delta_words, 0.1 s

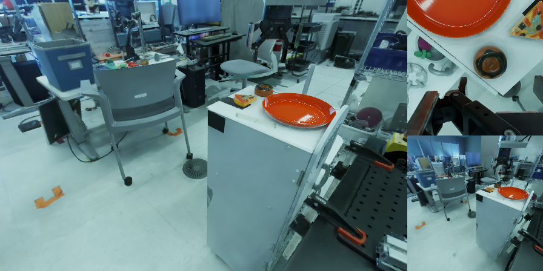R 195 162 615, 0 100 0, -100 0 1, 80. Camera 264, 0 57 82, 100 1 0

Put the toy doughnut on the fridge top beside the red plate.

done
